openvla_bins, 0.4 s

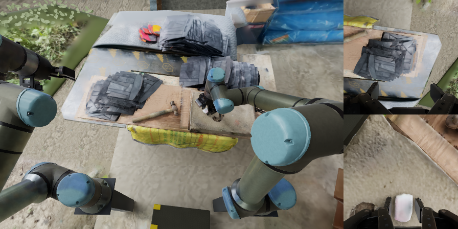R 203 -26 1046, 2 47 88, -56 -73 40, 43. L -417 -141 679, -1 4 100, -100 -2 -1, 88. Camera 935, 2 -50 -86

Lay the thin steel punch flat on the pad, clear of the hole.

135 116 112 127 118 112 49 128 128 128 128 128 128 255
